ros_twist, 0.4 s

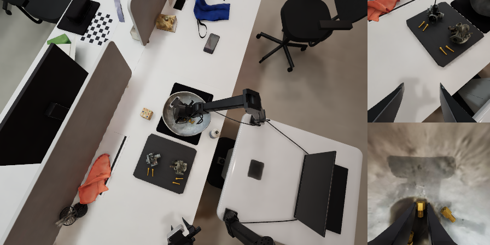R 485 -186 22, 48 -14 -87, -32 -95 -2, 22. L 286 377 168, 54 -39 -74, -58 -81 0, 59. Camera 378 61 967, 6 -19 -98, -94 -34 1

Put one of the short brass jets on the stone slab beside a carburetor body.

right_twist: {linear: {x: 0.002, y: -0.001, z: -0.004}, angular: {x: 0.00, y: -0.01, z: 0.00}}
right_gripper: {position: 0.000}
left_twist: {linear: {x: 0.000, y: 0.000, z: 0.000}, angular: {x: 0.00, y: 0.00, z: 0.00}}
left_gripper: {position: 0.060}
